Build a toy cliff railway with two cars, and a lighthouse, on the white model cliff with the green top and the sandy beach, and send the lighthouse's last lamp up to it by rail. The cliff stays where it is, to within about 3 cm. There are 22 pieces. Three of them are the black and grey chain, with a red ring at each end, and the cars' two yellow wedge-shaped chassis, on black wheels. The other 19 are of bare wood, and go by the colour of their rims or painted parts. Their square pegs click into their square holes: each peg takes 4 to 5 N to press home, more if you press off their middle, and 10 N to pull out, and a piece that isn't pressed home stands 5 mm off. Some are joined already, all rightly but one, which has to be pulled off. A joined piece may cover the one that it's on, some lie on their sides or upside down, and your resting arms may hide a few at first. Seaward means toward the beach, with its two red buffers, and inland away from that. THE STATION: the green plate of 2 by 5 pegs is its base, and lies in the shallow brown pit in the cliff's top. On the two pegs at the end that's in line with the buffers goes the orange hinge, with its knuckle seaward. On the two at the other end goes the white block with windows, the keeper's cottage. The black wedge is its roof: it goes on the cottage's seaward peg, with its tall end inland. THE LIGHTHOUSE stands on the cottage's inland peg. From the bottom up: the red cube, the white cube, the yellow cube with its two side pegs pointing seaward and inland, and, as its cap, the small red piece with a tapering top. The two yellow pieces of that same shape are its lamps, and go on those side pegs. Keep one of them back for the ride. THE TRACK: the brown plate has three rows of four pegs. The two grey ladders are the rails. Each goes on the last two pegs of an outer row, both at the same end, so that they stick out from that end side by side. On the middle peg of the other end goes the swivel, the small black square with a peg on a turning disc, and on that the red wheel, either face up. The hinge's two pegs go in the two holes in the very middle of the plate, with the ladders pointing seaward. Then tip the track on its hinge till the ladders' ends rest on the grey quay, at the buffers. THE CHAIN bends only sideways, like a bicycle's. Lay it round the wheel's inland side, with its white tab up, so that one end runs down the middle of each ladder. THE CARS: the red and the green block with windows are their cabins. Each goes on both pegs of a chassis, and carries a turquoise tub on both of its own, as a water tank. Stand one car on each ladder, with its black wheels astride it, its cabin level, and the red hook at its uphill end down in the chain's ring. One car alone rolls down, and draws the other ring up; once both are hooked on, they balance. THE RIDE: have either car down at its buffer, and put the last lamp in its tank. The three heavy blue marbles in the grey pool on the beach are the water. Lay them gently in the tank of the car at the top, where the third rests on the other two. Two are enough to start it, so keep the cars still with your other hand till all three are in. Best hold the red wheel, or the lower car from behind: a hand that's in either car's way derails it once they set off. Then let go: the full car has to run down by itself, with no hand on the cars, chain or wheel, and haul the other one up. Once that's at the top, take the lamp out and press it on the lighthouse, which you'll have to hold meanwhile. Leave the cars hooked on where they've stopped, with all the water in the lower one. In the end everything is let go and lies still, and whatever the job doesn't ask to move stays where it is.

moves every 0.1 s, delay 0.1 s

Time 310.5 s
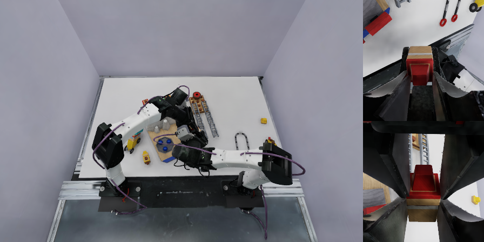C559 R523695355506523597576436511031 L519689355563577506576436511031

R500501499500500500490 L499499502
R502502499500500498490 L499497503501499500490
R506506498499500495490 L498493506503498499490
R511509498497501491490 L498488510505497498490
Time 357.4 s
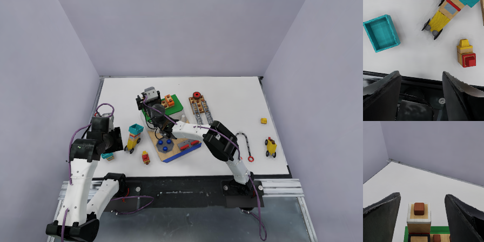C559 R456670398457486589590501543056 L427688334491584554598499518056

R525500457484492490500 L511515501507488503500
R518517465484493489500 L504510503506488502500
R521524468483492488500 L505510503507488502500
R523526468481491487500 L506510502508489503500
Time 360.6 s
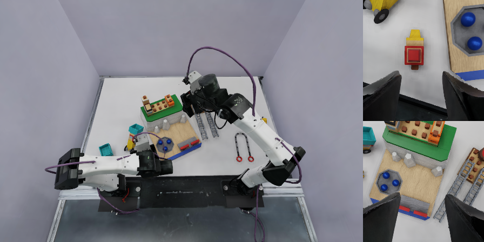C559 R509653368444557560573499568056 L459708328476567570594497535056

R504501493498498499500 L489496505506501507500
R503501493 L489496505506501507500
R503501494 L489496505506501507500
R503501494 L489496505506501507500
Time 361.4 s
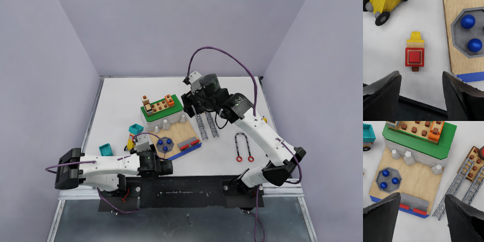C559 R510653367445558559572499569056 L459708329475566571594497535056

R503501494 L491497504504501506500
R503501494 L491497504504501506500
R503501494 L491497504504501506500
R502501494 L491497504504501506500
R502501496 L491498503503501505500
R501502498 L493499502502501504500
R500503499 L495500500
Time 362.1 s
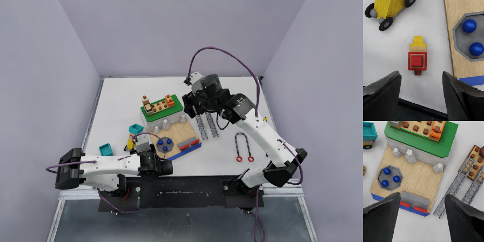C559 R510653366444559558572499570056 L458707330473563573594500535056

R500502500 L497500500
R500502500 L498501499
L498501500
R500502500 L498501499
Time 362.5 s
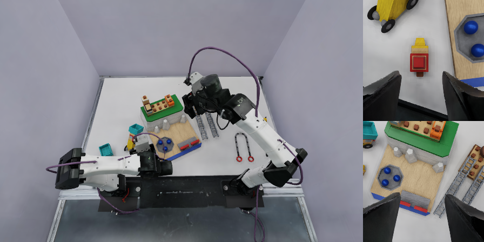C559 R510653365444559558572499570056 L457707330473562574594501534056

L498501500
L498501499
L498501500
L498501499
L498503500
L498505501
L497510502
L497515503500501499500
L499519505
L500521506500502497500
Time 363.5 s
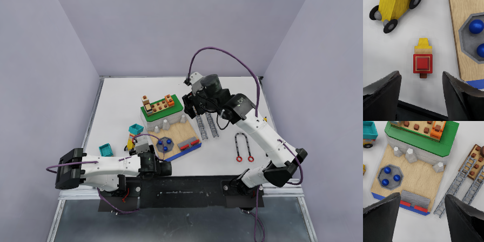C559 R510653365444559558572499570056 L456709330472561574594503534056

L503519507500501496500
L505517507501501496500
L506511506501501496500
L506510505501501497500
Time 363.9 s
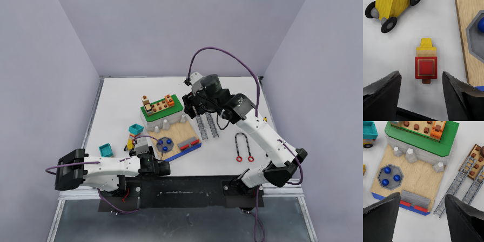C559 R510653365444559558572499570056 L454716331472562574594503533056

L505509505
L503511505
L503508504
L502508504
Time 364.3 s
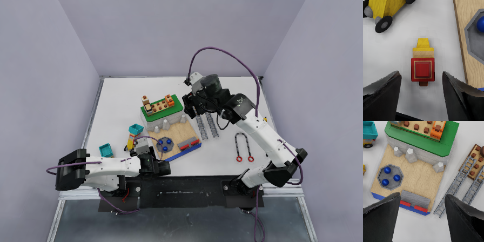C559 R510653365444559558572499570056 L455718332473561574594502533056

L503508504
L502508504
L502507503
L503506503
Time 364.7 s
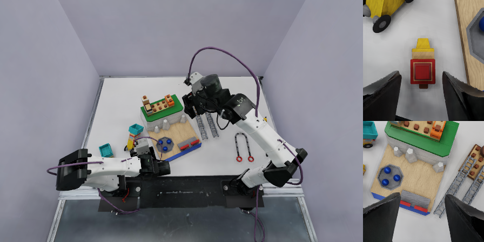C559 R511653365444559558572499570056 L454720332473562574594502533056

L502504503
L502504503
L501502503
L501502502
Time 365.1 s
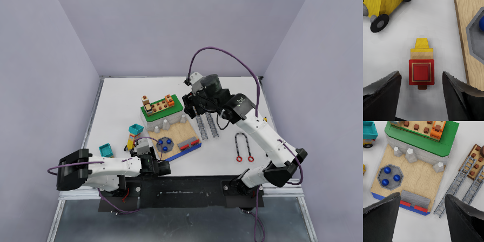C559 R511653365444559558572499570056 L455721332474562574594501533056

L501502502
L501502502
L501502502
L501502502
L501502502
L501502502
L501502501
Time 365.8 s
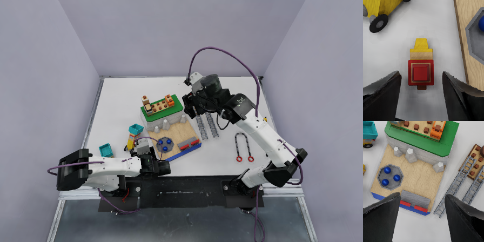C559 R511653365444559558572499570056 L455721332474562574595501533056

hold
hold
hold
hold
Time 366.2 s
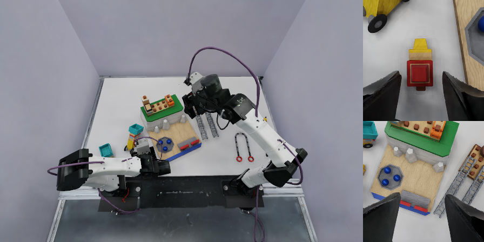C559 R511653365444559558572499570056 L455721333474562574594500533056

L500500500500500500462
L500500500500500500462
L500500500500500500472
L500500500500500500488
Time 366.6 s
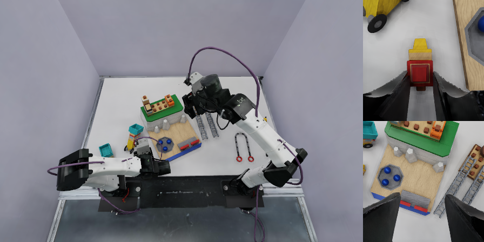C559 R511653365444559558572499570056 L455721333474562574595500533031

L500500500500500500488
L500500500500500500488
L500497500
L500494500
L500484500
L500475500
L500459502
L501447504
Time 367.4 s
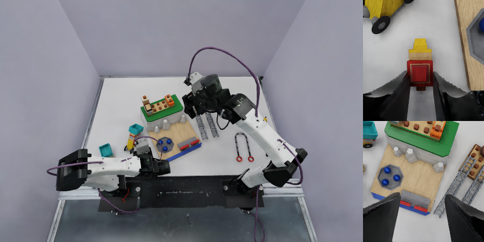C559 R511653365444559558572499570056 L455719333474562574595501533031

L497437507499500499490
L491432508
L484429508498501503490
L480428507497501504490
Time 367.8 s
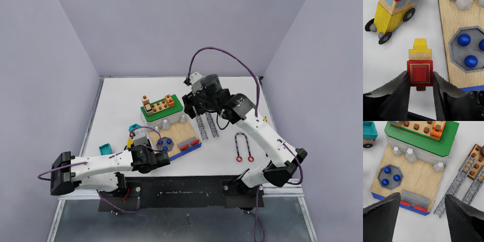C559 R510653365444559558572499570056 L456704335475562574594496534031

L473429503497502504490
L468430500497502504490
L463434495497503504490
L460436492497503504490
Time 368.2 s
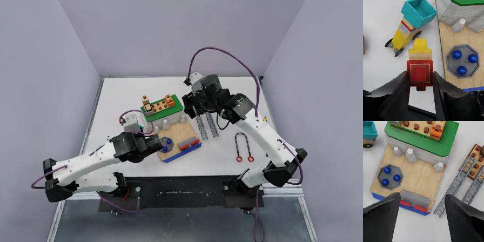C559 R510653365444559558572499570056 L450680339474561575593496535031

L468445497497503504490
L477452502496502504490
L495466514495502503490
L510475524495502501490
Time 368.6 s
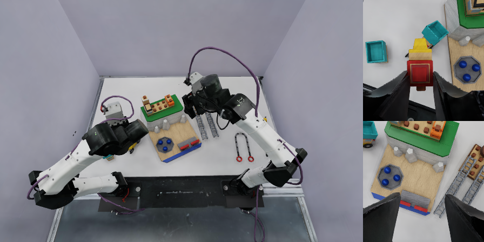C559 R510653365444559558572499570056 L440662340471559575593497538031

L520487526495503500490
L528492532496503497490
L530491535499503494490
L530487540501501492490
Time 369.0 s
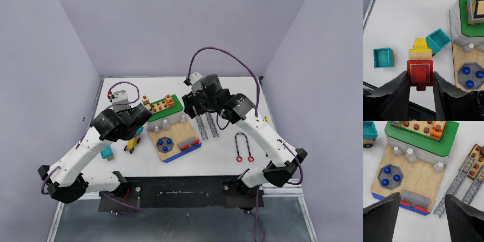C559 R510653365444559558572499570056 L442659349464562570592509539031

L524486530503502491490
L523489533503502491490
L521491536503502492490
L522489544503501492490
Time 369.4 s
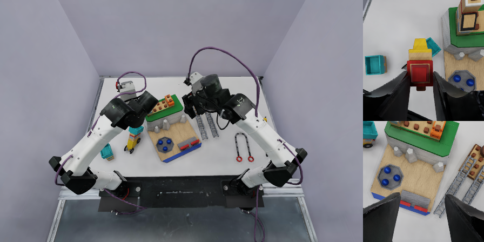C559 R510653365444559558572499570056 L447659358463563569591509541031

L522490537504501492490
L521492538504502492490
L518491539504502492490
L516488543505501491490
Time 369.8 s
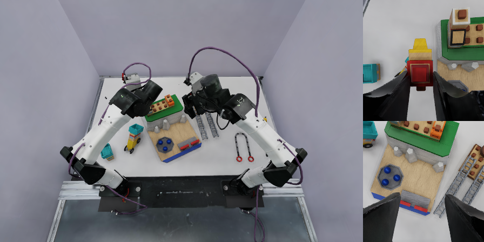C559 R510653365444559558572499570056 L449659369461563567590510543031

L516489539505502492490
L516492533505503492490
L514490527505503492490
L513488525506503492490
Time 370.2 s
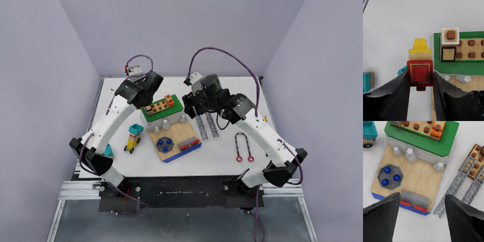C559 R510653365444559558572499570056 L451660379460563566589510545031

L512487524506502492490
L513489520505503492490
L513489518505503492490
L512489515505503492490
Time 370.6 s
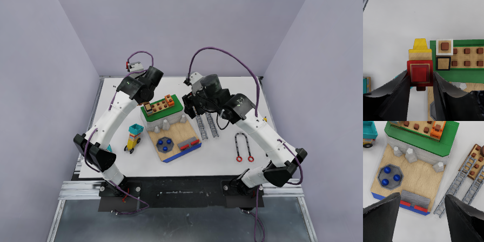C559 R510653365444559558572499570056 L451660385459563567589509545031

L512488514505503492490
L512488515505502492490
L512488516505502492490
L511489514505502492490
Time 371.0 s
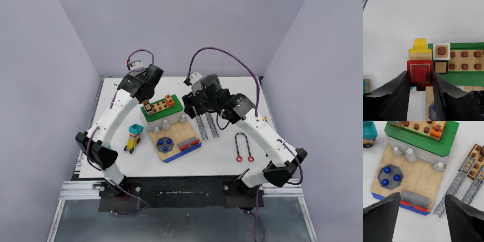C559 R510653365444559558572499570056 L451660387459563567589509545031

L511489511505503492490
L510488508505503492490
L511488507505503492490
L511488507505503492490
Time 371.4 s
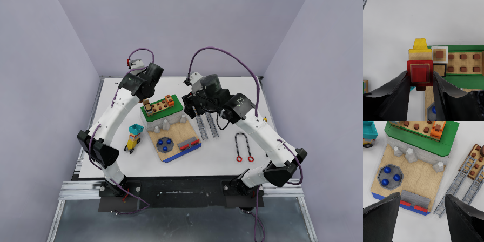C559 R510653365444559558572499570056 L451661389459563566589509546031

L511488507505503492490
L511488507505503492490
L511488507505502492490
L510488507505502492490
L509489506505502493490
L508492505504502495490
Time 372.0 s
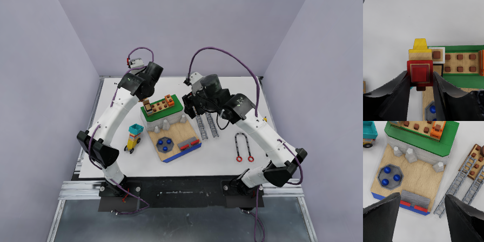C559 R510653365444559558572499570056 L452659389461563568589507545031

L507493504503502495490
L507493504503502495490
L507494503503502495490
L507493503503502495490
L507493503503501495490
L506494503503501496490
L506493503503501496490
L506494503503501496490
L506493503503501496490
L506493503503501496490
L506494503503501496490
L506493503503501496490
L506494503503501496490
L506494503503501496490
L506494503503501496490
L506493503503501496490
L506493503503501496490
L506494503503501496490
L506494503503501496490
L506494503503501496490
L506494503502501496490
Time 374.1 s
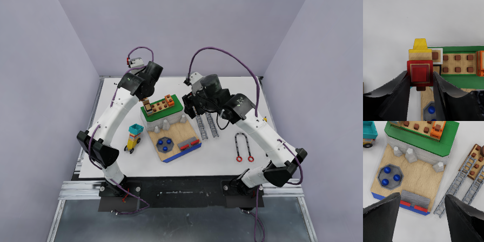C559 R510653365444559558572499570056 L452659390462562568589505545031

L506494502502501496490
L505495502502501496490
L504497501501501497490
L504498501501501497490
L504498501
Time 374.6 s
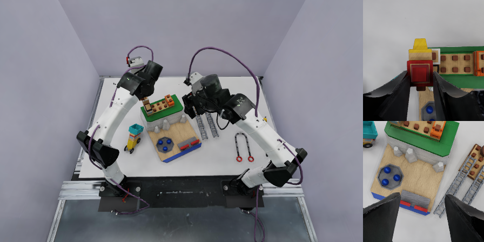C559 R511653365444559558572499570056 L453658390463562569590504544031

L503498501
L503498501
L503498501
L503498501
L503498501
L502498501
L502498501
L501498500
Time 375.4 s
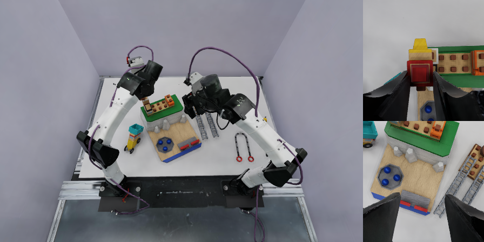C559 R511653365444559558572499570056 L454658390464563569590503544031

L501498500
L501498500
L500498500
L500498500
L500498500
L501498500
L500498500
L500498500
hold
L500498500
L500498500
L500499501
L500500502
L500503505
L499506508502500499490
L499510510
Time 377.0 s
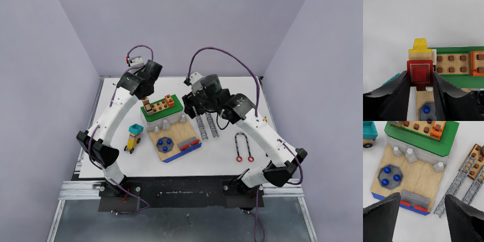C559 R511653365444559558572499570056 L454658391465562570590501544031

L499513511501500499490
L499510508
L500507507502501500490
L500507507
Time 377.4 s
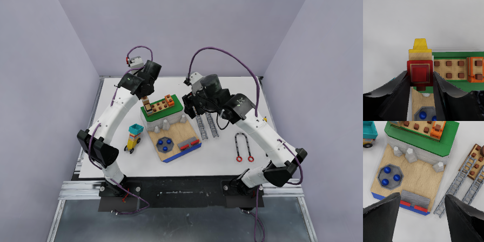C559 R511653365444559558572499570056 L454661394465562571589498545031

L500508506501501500490
L499504504
L499505503
L499505501
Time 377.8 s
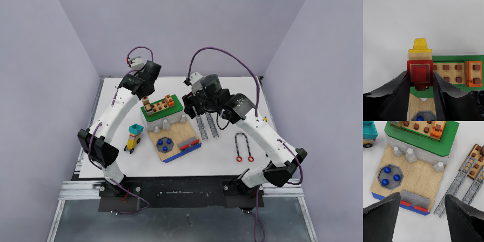C559 R511653365444559558572499570056 L454662397466561572589497545031

L499505500
L499504499
L498504498
L498504498
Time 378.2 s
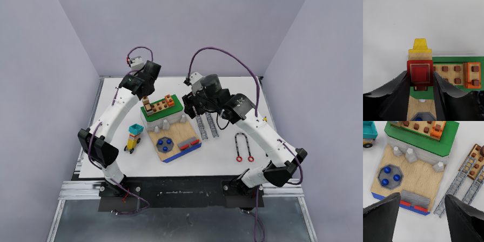C559 R511653365444559558572499570056 L454663397466561572589496545031

L498504498
L498504498
L498504497
L498504497
L498504497
L498503497
L498503497
L498503497
L498503497
L498503497
L498503497
L498503497
L498503497
L499501498
L499498499
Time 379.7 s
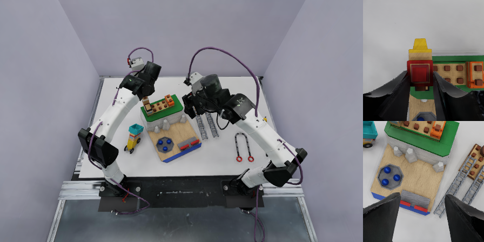C559 R511653365444559558572499570056 L454664397466561571590498544031

L500496499
L500496499
L499496499
L500496499
L499496499
L500496499
L500497499
L500498499
L500500500500500500490
L500503501
L501505502499500501490
L501508503498500501490
L502509503
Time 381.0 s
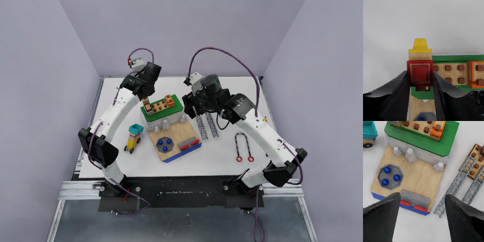C559 R511653365444559558572499570056 L454665397466562571590499544031

L502511504497500502490
L502512505496500502490
L503513505496500502490
L503514505496500502490
L502514504496500502490
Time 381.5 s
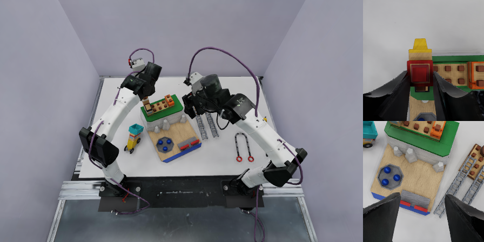C559 R511653365444559558572499570056 L454666398466562571590499544031

L502515502495500502490
L502517500494500502490
L502522496492501502490
L502526493491501502490
L502529492490502502490
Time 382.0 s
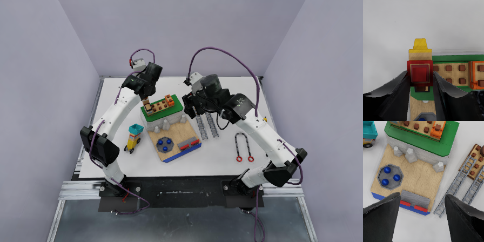C559 R511653365444559558572499570056 L454667398466563570590500544031

L502530490489502502490
L502528488488502502490
L502531487487502503490
L502533485486503503490
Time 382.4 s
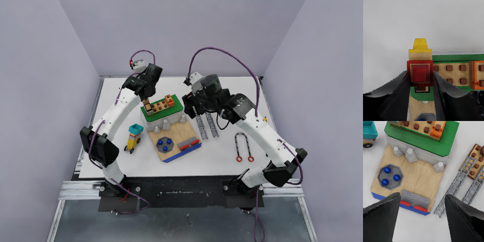C559 R511653365444559558572499570056 L454668398466563570590500544031

L501533485486503503490
L501535484485503503490
L502536483484503504490
L502537483483503504490
